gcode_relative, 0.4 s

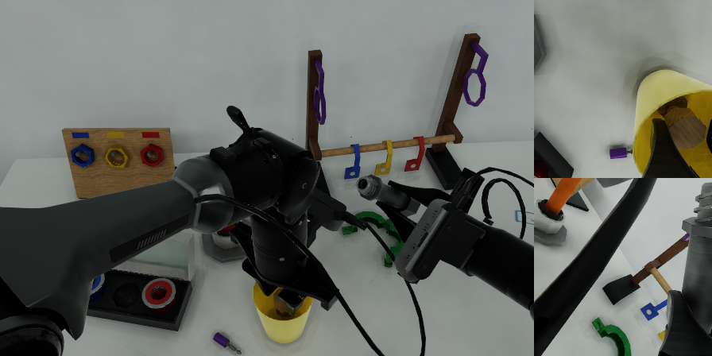R 387 -114 151, 81 57 -16, 50 -51 70, 22. L 298 29 79, 1 -2 -100, -67 -74 0, 32. Camera 10 33 579, 70 2 -71, -1 -100 -4

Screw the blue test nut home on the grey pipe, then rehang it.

T1 G91 G1 X0.0 Y0.0 Z0.0 A0.0 B0.0 C0.0 S0.0
T2 G91 G1 X1.4 Y7.7 Z34.6 A-3.9 B-5.1 C0.6 S27.8
